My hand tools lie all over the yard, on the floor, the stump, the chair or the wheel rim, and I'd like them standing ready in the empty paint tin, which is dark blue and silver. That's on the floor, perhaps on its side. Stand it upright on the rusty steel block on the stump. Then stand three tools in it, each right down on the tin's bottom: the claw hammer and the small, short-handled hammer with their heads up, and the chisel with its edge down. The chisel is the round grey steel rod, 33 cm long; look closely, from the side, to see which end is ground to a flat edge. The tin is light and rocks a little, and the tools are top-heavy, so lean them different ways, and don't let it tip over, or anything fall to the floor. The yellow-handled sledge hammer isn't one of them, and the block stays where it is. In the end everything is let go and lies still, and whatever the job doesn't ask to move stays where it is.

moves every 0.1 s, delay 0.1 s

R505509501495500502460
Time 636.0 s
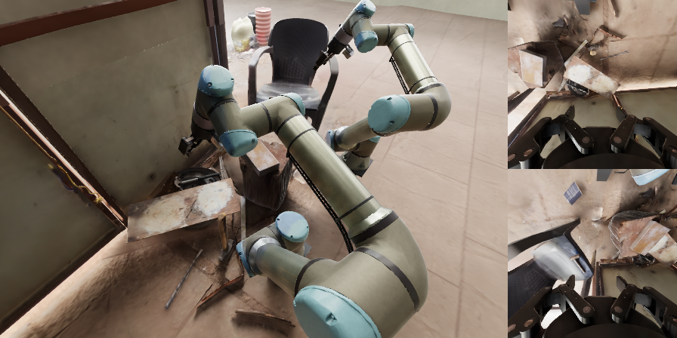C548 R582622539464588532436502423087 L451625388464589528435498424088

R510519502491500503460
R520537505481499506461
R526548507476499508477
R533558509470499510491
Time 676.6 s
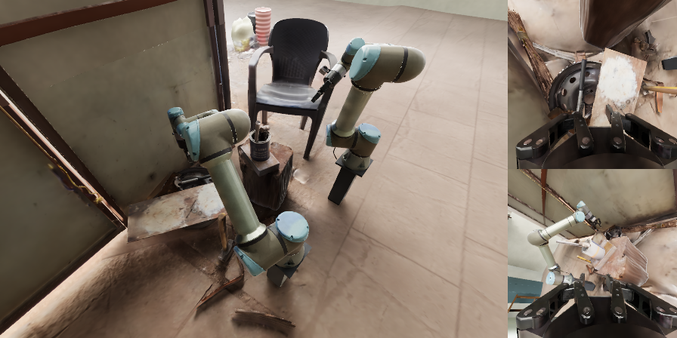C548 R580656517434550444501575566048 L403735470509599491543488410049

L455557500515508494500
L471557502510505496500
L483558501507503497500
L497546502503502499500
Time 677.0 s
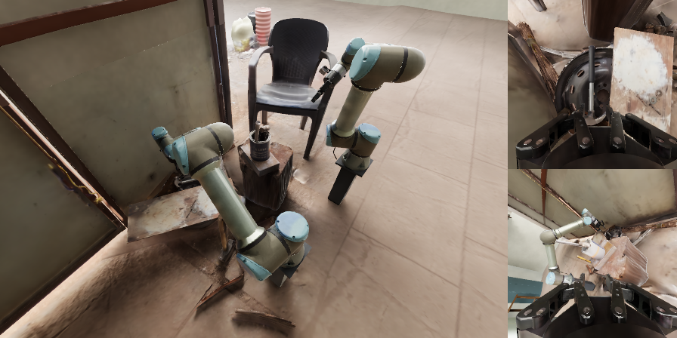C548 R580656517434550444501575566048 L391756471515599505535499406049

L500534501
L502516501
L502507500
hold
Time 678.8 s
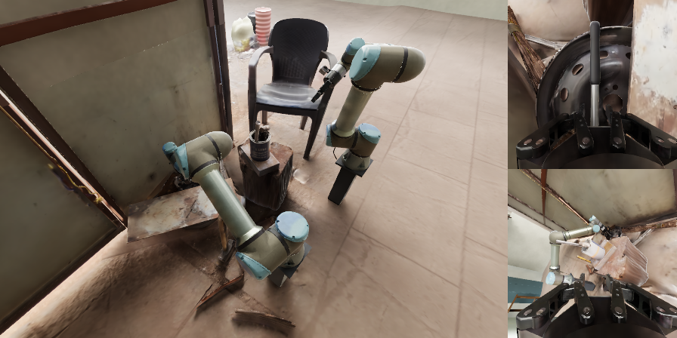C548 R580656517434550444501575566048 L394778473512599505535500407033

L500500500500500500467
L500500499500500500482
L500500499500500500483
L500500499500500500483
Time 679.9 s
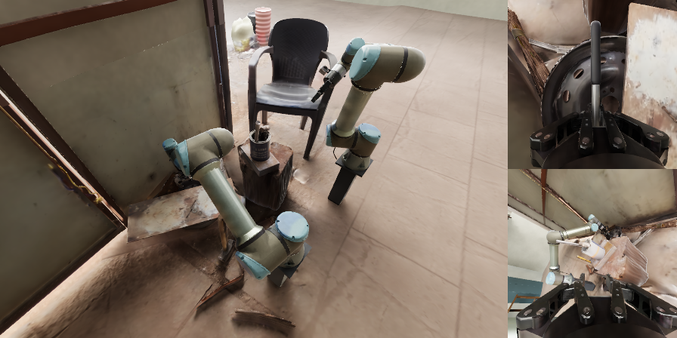C548 R580656517434550444501575566048 L398768474513599503538498407018

L525436506494479502490
L531432507491472503490
L532431506490470503490
L534431507489468503490
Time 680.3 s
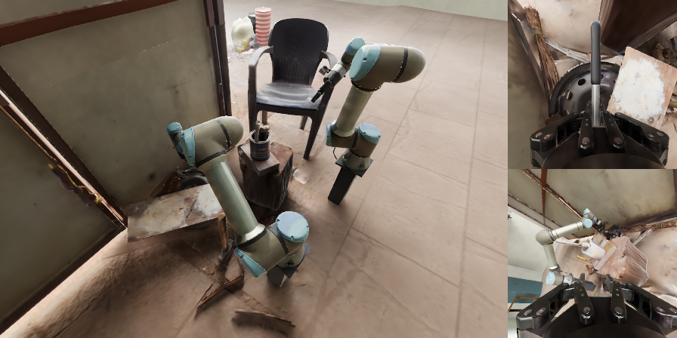C548 R580656517434550444501575566048 L408744476510599496565491424018

L534432506490468503490
L534431506490469504490
L534430506490471504490
L535431505489475505490
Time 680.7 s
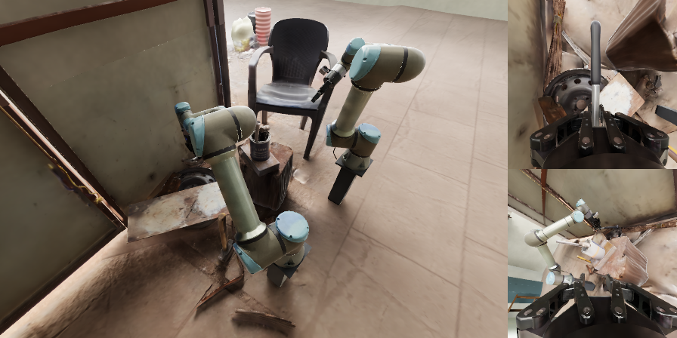C548 R580656517434550444501575566048 L421720477509599486589486457018

L536432504489479506490
L536432503489485508490
L537432502488488508490
L538433501488494509490
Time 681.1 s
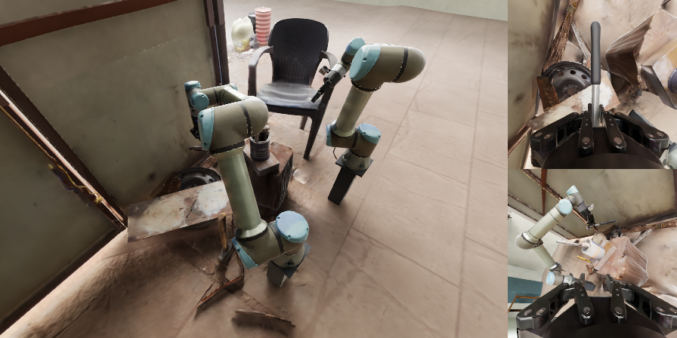C548 R580656517434550444501575566048 L435696478505596472597489480018

L538433500487498510490
L539434499486504511490
L539434499486507511490
L540435497485513511490
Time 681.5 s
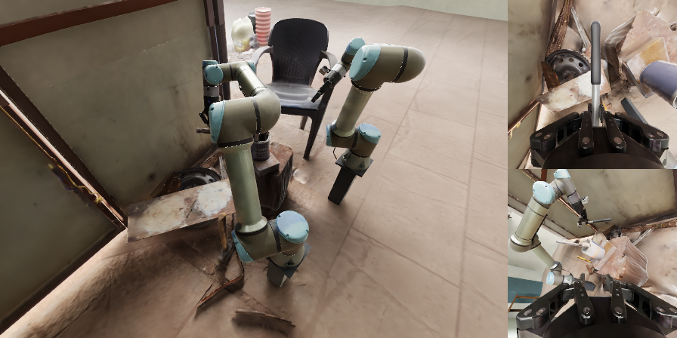C548 R580656517434550444501575566048 L449672477492589455598498479018

L540435496484517511490
L541435495483521512490
L542436495482523512490
L542437495482525511490
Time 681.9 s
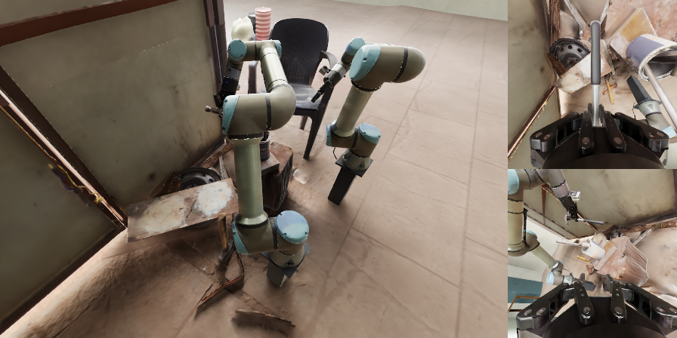C548 R580656517434550444501575566048 L464649475467574442589505455018

L542436496482525511490
L541437496482525511490
L541436495482525512490
L541453495484523510490
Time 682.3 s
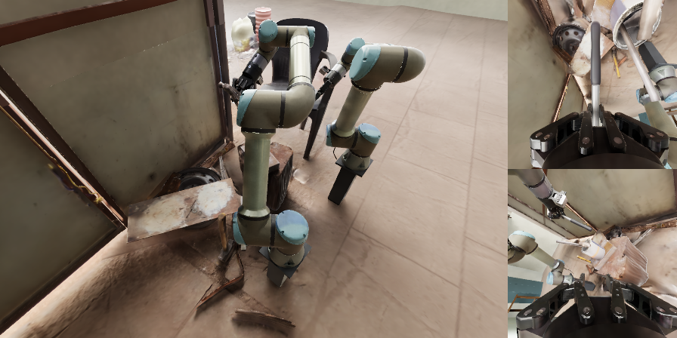C548 R580656517434550444501575566048 L480626474438553442570503428018

L543468495485521509490
L530495495491512506490
L518511496496505503490
L505513498
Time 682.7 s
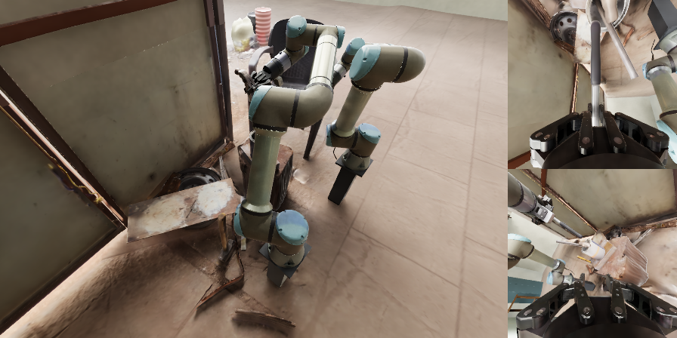C548 R580656517434550444501575566048 L491621472424540448555498417018

L503504499
hold
hold
hold
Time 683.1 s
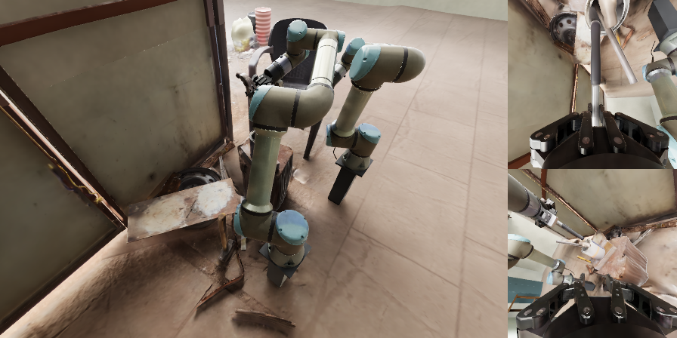C548 R580656517434550444501575566048 L492622472424540448555498417018

L501508499
L501517500500500501490
L502526500
L503528500
L503529499
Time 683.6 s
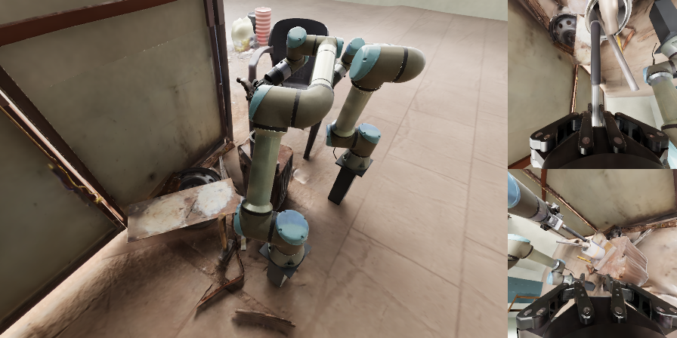C548 R580656517434550444501575566048 L493631472424539448555498417018

L503528499501499499490
L502527500502499498490
L502527500502499497490
L500526501501500497490
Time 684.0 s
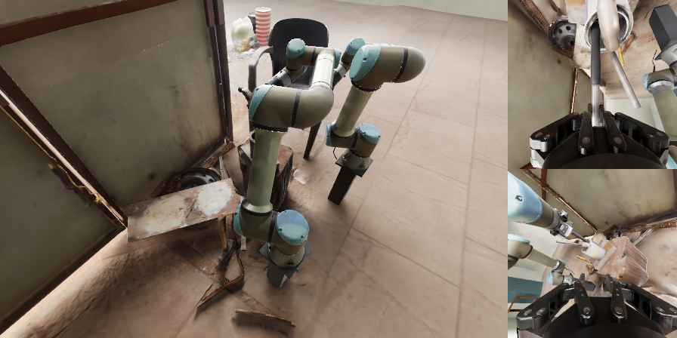C548 R580656517434550444501575566048 L494641472425542448556498417018

L500525501500500496490
L499524502500501495490
L499524502499501495490
L499522504498501495490
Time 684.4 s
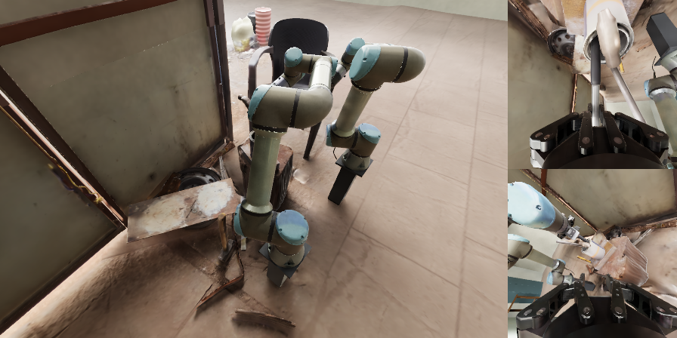C548 R580656517434550444501575566048 L494651473427546449555495417018

L499521505497501495490
L500521505496501495490
L500520505495501496490
L501518505495501497490
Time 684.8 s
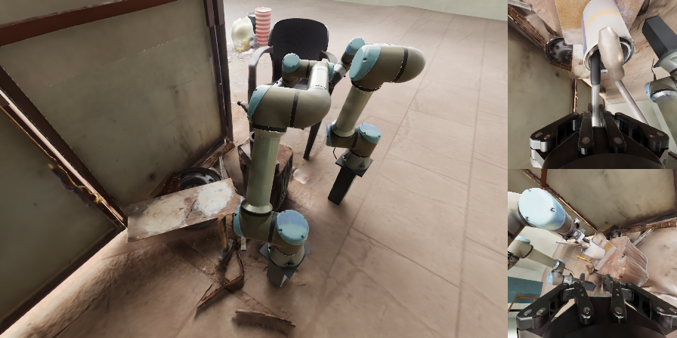C548 R580656517434550444501575566048 L494658475429547448553488416018

L501516506495502497490
L502513505496502497490
L502513505495502497490
L503511504496501498490
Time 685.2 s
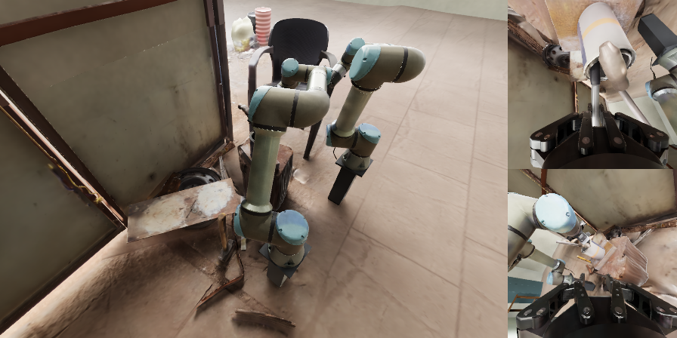C548 R580656517434550444501575566048 L494663476429547447551481416018

L503510504496501499490
L502505502
L501502501
hold
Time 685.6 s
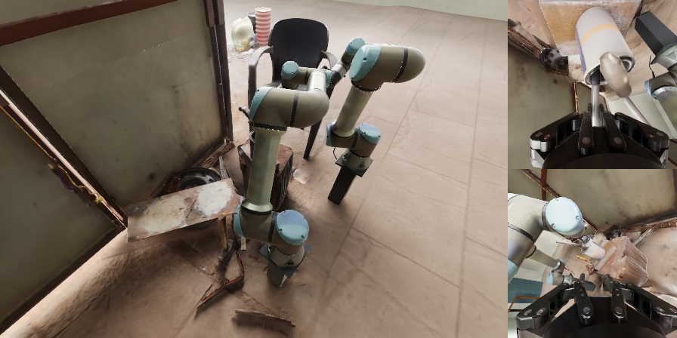C548 R580656517434550444501575566048 L495666477429546446550478416018

hold
L500500501500500500518
L500500501500500500518
L500500500500500500518
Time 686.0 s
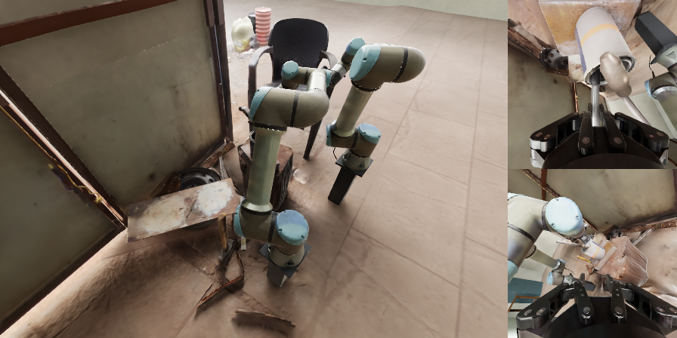C548 R580656517434550444501575566048 L495665477429546446550478416024

L500501500500500500511
L508495506
L515489512
L528480521
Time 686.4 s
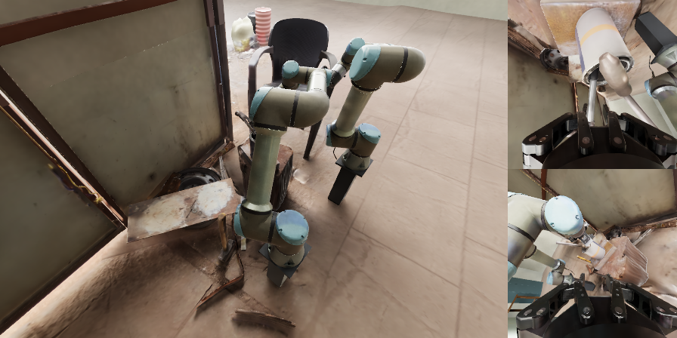C548 R580656517434550444501575566048 L497664479429546446550478416036

L534476526
L539472530
L538473529
L531479523
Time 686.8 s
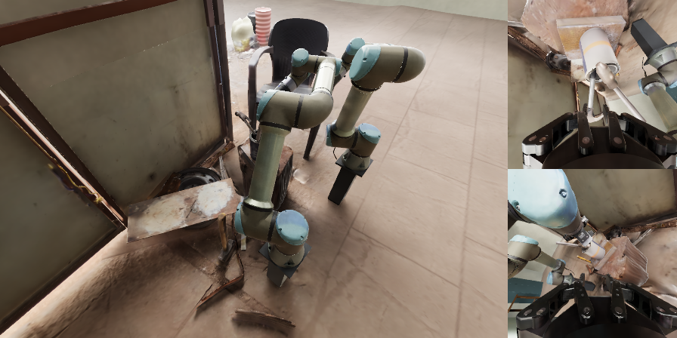C548 R580656517434550444501575566048 L510654489429546446550478416036

L523485517
L511493507
L505498503
hold
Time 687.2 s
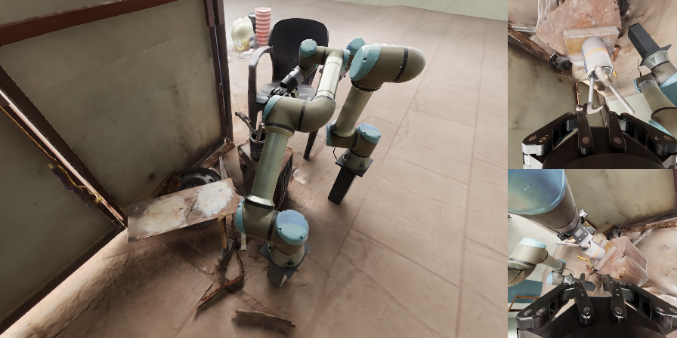C548 R580656517434550444501575566048 L516650494429545446550477416036

hold
hold
hold
hold
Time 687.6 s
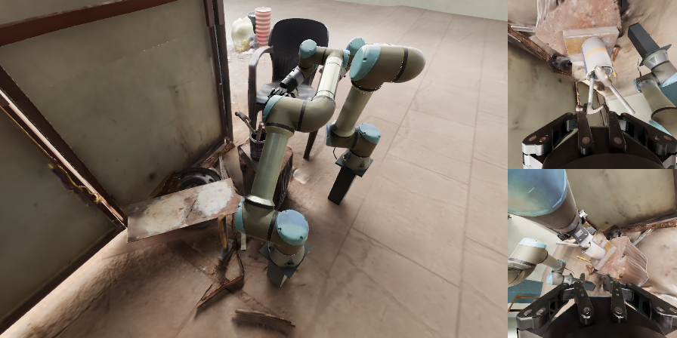C548 R580656517434550444501575566048 L516650494429545446550478416036

hold
hold
hold
hold
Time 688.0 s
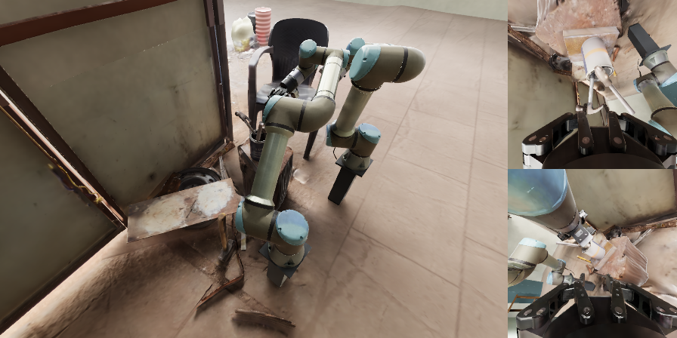C548 R580656517434550444501575566048 L516650494429546446550478416036

hold
hold
hold
hold
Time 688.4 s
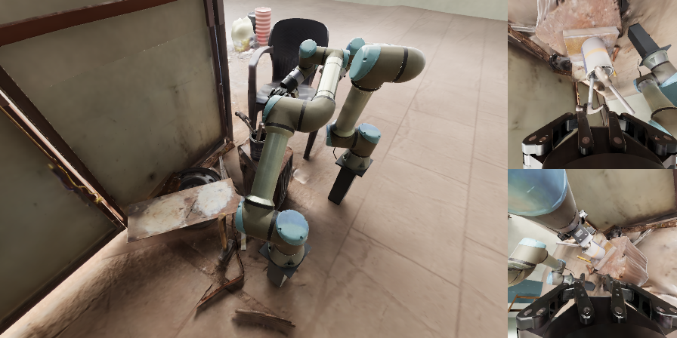C548 R580656517434550444501575566048 L516650494429546446550478416036

done
